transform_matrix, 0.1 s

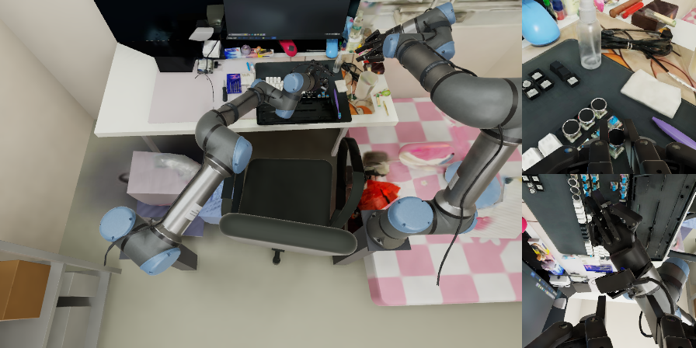R 652 -405 278, 11 77 -63, -99 6 -11, 36. L 725 -313 52, 55 -60 -59, -74 -68 1, 16. Camera -249 6 1101, 42 0 -91, -3 -100 -1
right matrix: 0.047 -0.993 0.112 0.652 -0.639 0.056 0.767 -0.405 -0.768 -0.107 -0.632 0.278; gripper: 0.036
left matrix: 0.402 -0.735 0.546 0.725 -0.430 -0.678 -0.596 -0.313 0.808 0.006 -0.589 0.052; gripper: 0.016

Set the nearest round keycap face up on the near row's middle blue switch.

right matrix: 0.047 -0.993 0.112 0.652 -0.640 0.057 0.766 -0.405 -0.767 -0.108 -0.633 0.278
left matrix: 0.402 -0.735 0.546 0.727 -0.430 -0.678 -0.596 -0.315 0.808 0.004 -0.589 0.044; gripper: 0.000
